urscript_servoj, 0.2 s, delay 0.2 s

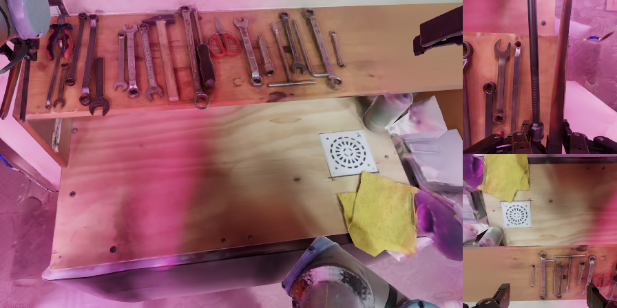R joints 44 -126 111 -94 -69 -40, 375 -372 583, 48 1 -87, 2 100 3, 88. L joints 80 -73 95 -122 -88 -10, 645 344 341, 17 0 -98, -1 100 0, 39. Camera 71 1 902, 45 -13 -88, -14 -99 7
servoj([0.7656, -2.2061, 1.9287, -1.6416, -1.2094, -0.7011]) # right
rq_move(0) # right
servoj([1.4032, -1.2694, 1.6656, -2.1284, -1.5361, -0.1706]) # left
rq_move(141) # left

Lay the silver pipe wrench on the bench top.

servoj([1.4014, -1.2757, 1.6707, -2.1300, -1.5356, -0.1720]) # left
rq_move(254) # left
